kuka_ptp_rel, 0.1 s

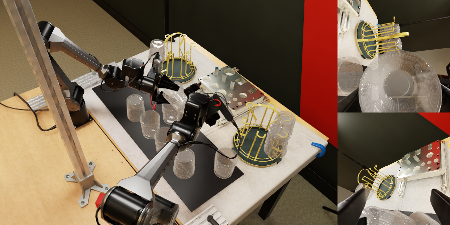R joints 26 54 -33 1 -6 44, 317 -118 267, 82 50 -28, 20 -71 -68, 90. L joints -37 75 -25 -35 18 -81, 281 6 203, 54 -82 -16, -1 -20 98, 75. Camera -220 -611 969, 41 54 -74, 79 -61 0

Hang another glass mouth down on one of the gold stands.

R: PTP_REL {A1 1.29, A2 -3.25, A3 5.26, A4 -5.00, A5 -0.38, A6 8.93}
R: GRIP(89.8)
L: PTP_REL {A1 -0.01, A2 -0.08, A3 0.36, A4 -0.95, A5 -0.33, A6 -1.36}
L: GRIP(34.2)
